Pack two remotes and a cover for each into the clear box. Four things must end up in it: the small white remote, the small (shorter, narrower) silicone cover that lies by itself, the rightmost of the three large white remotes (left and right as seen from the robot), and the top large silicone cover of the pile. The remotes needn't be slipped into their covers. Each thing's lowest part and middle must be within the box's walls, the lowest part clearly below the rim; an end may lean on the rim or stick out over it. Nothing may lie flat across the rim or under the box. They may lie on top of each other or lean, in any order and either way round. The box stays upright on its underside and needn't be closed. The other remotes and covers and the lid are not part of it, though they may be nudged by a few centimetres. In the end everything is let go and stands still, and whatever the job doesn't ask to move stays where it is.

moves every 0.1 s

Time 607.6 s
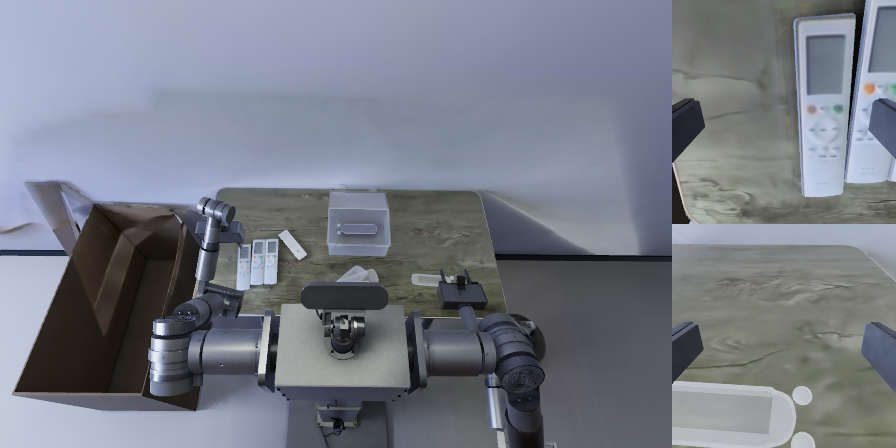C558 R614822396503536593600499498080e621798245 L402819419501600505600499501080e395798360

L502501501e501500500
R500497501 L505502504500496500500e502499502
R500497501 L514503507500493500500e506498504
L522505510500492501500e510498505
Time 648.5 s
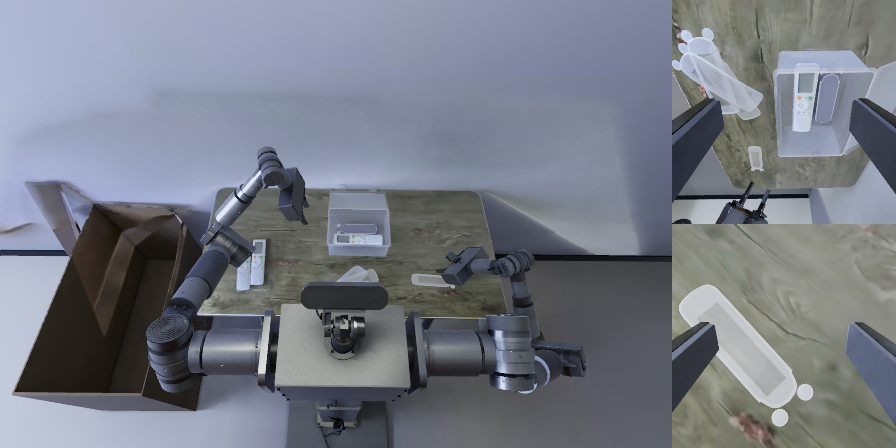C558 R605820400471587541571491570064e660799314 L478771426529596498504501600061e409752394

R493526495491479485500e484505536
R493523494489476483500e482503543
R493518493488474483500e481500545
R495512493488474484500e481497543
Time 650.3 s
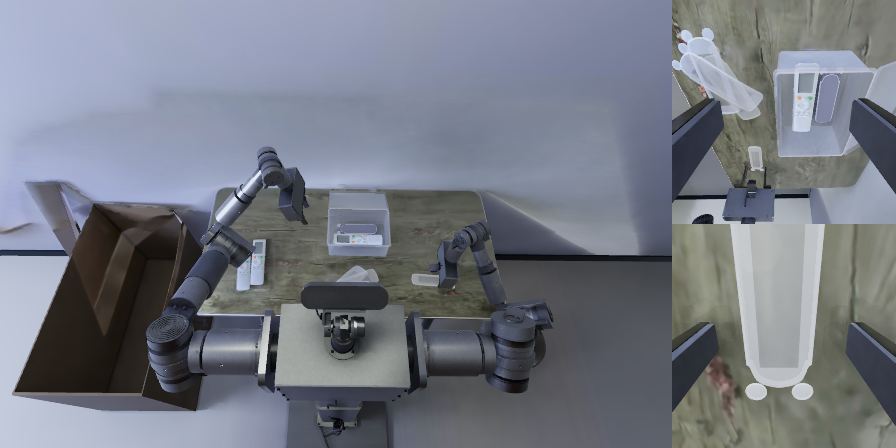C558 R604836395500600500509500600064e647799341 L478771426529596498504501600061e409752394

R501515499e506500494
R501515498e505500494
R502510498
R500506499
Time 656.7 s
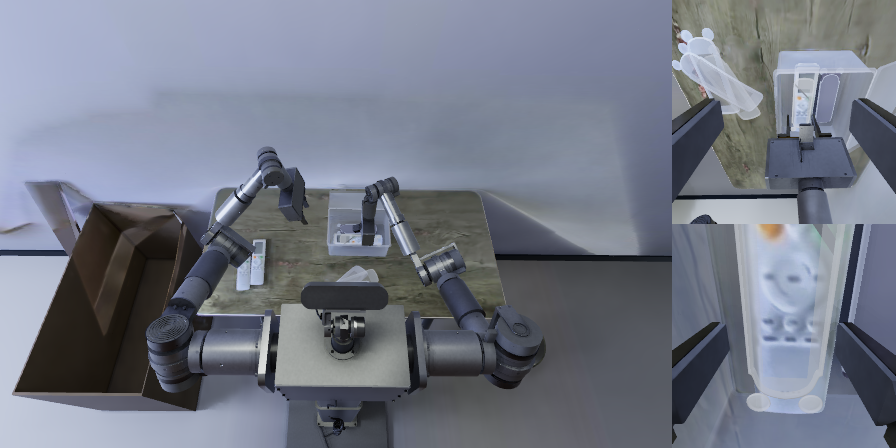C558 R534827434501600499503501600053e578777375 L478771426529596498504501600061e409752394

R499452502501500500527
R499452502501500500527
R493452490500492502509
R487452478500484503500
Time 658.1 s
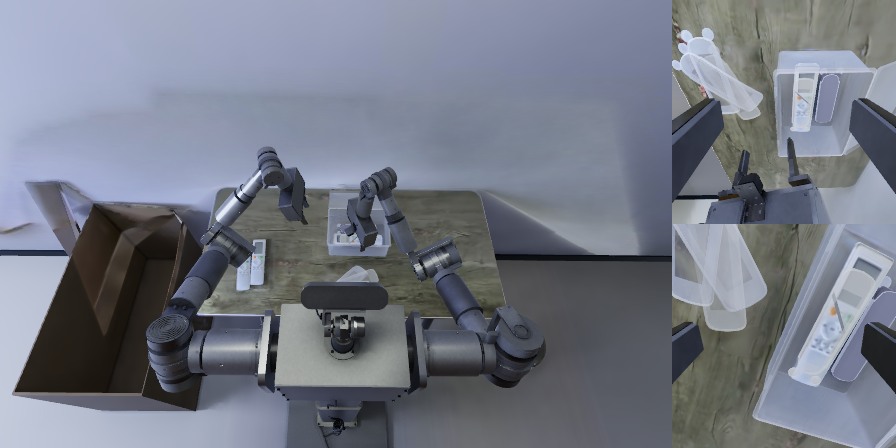C558 R522804414494600497459500591080e573775374 L478771426529596498504501600061e409752394

R465573427497467505500e505557459
R468566420495469505500e505552457
R480542440496479504500e503533469
R493518473498492501500e502514486
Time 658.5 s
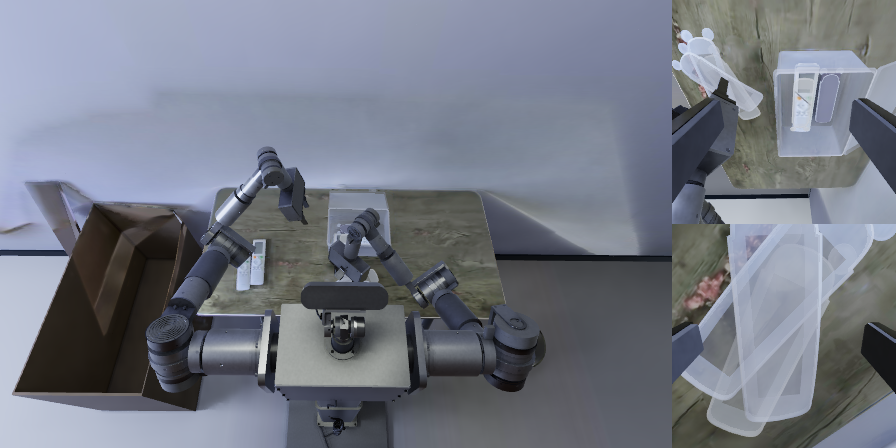C558 R511826387490599489429501570080e575792361 L478771426529596498504501600061e409752394

R499505494
hold
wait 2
R501506500
R502512501500501500500
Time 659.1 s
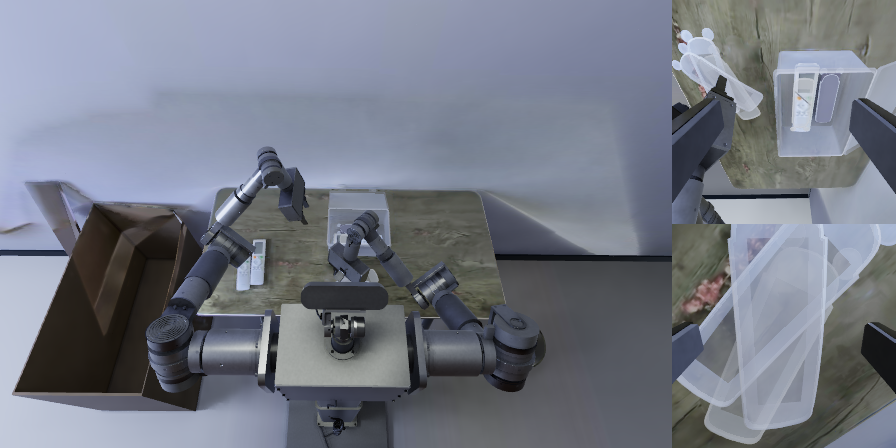C558 R511827387490599489428500570080e576793360 L478771426529596498504501600061e409752394

R503514501
R502509501
R501509500e509501503
R500512500e510502502
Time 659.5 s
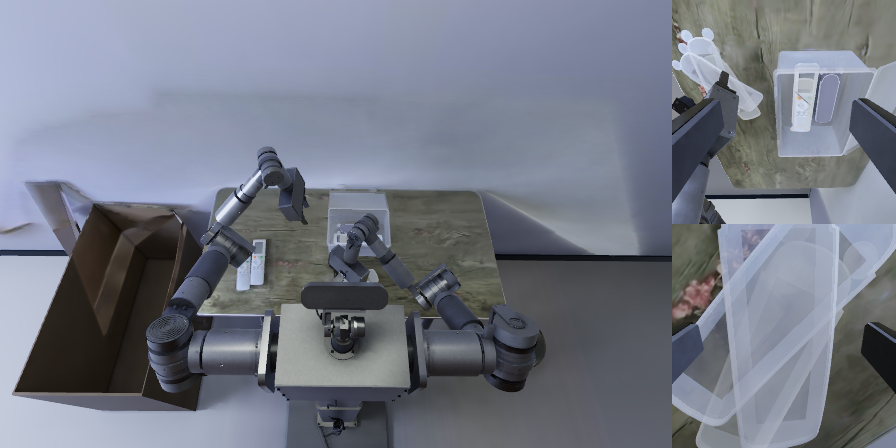C558 R511832387490599489429501570080e578794359 L478771426529596498504501600061e409752394

R503515501
R502513500
R501509499
R501506499
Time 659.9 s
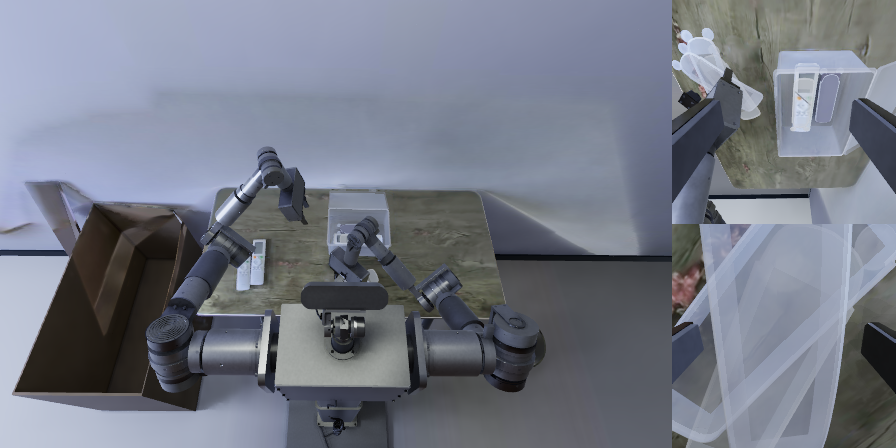C558 R512836388490599489429501570080e580795359 L478771426529596498504501600061e409752394

R500503500500500500460
R500501500500500500460e504499503
R500500500500500500460e504499503
R501500501500500500460
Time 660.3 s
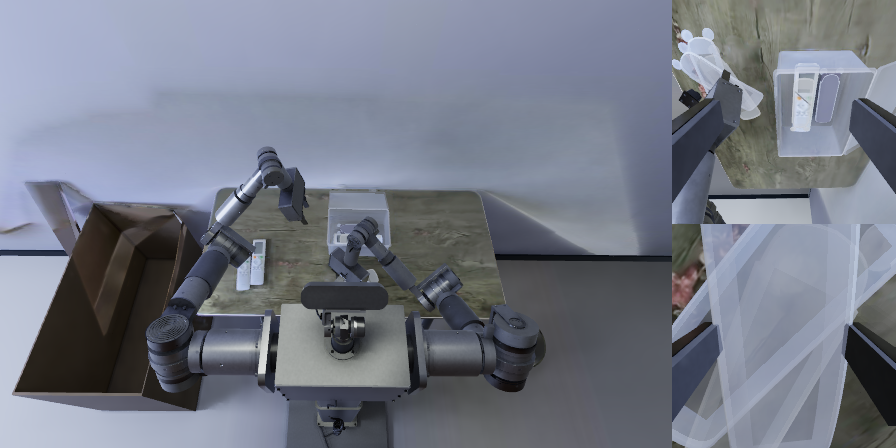C558 R512837387490599489429501570060e581795359 L478771426529596498504501600061e409752394

R501500500500500500460
R501500500500501500460
R500479500
R500458500
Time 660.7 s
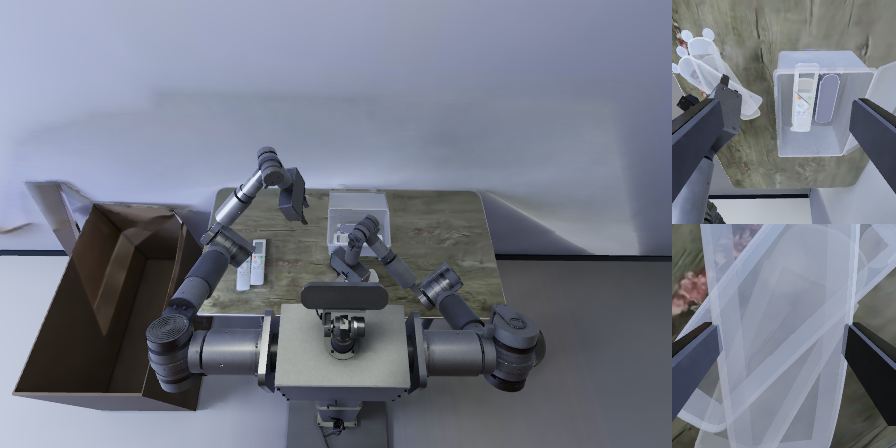C558 R513832387491599489429502571060e580794361 L478771426529596498504501600061e409752394

R498449502
R498449502
R502451516501507500490
R506452529501515501490
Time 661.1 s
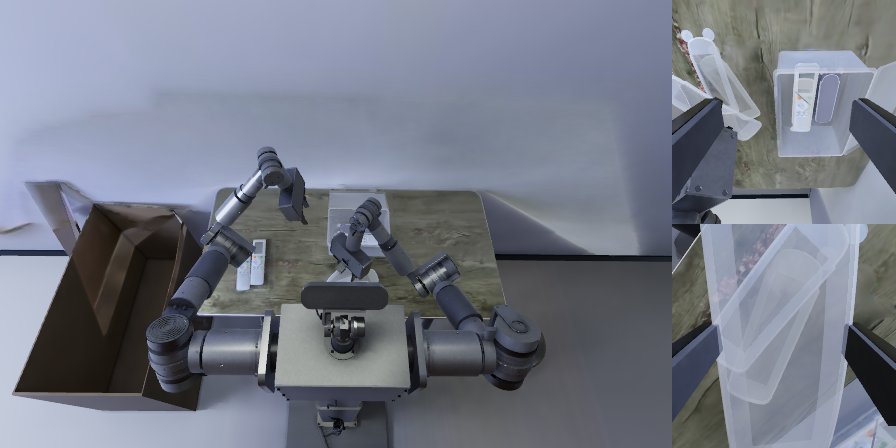C558 R513811391490599489435501576060e576785368 L478771426529596498504501600061e409752394

R504472519501510501490e502481516
R500492505e503492508
hold
hold
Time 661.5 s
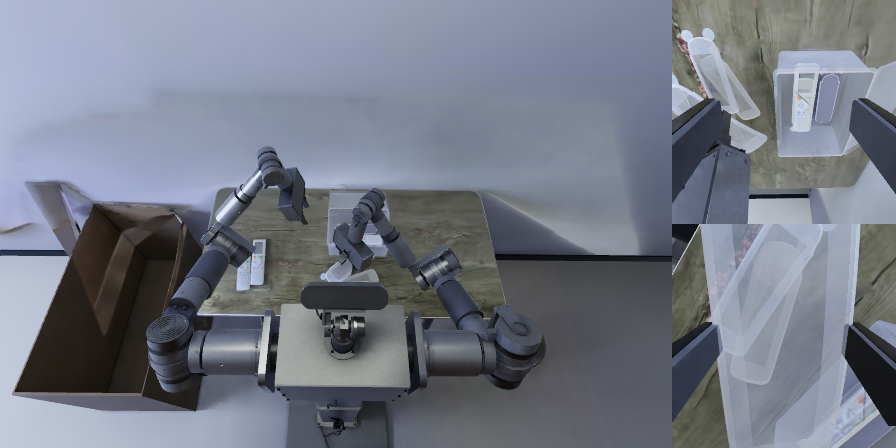C558 R514806394489599491440500580060e576780372 L478771426529596498504501600061e409752394

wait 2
R500499512500505500490e500497502
R503498540500517501490e500490507
R510498569500529502490e500484511
R520500584500536501490e501479514
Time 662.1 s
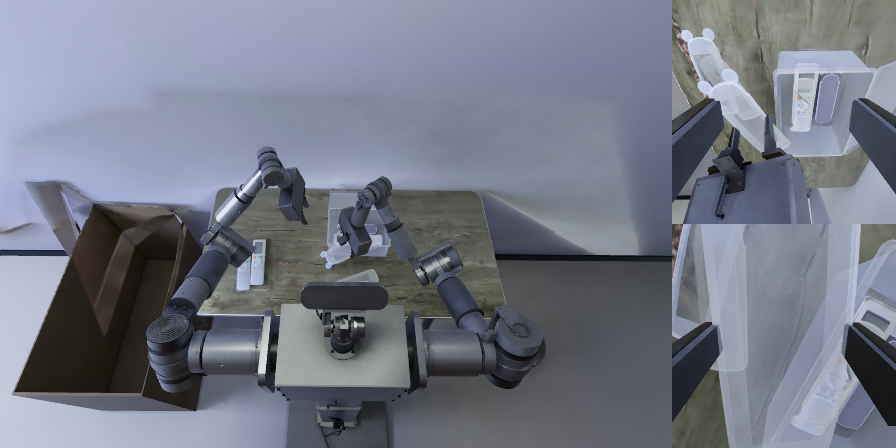C558 R516806415485599496468499595060e576776375 L478771426529596498504501600061e409752394

R529504580499535500490e501477515
R530505561498528499490e501480512
R520504536498517500490e501486508
R507502512499506500490e501495503
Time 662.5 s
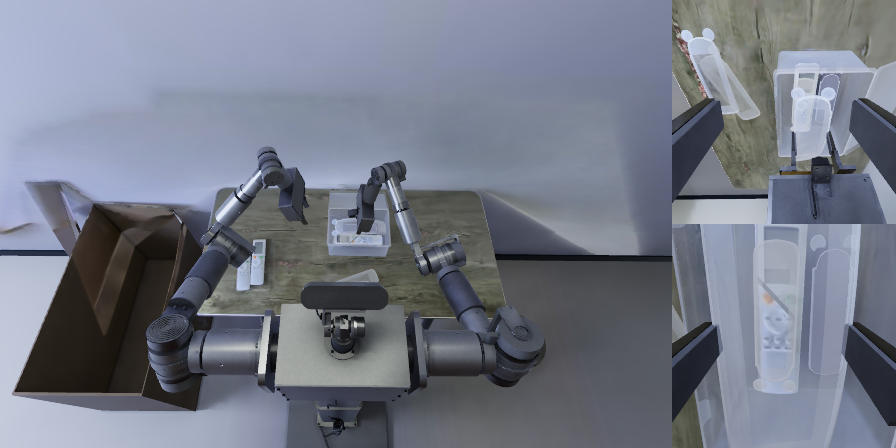C558 R525808437485599499502501600060e576769379 L478771426529596498504501600061e409752394

R501499502
hold
hold
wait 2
R500506500
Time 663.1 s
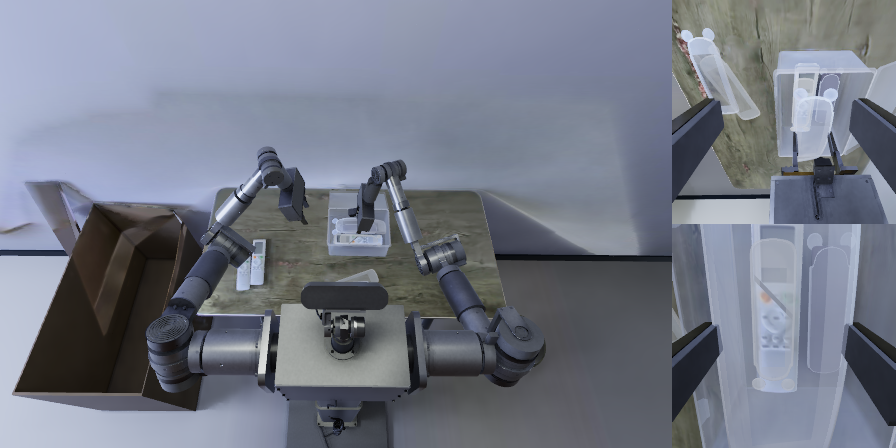C558 R526808438485599500503501600060e576769379 L478771426529596498504501600061e409752394

R500512500
R501515499
R501515499
R500515499
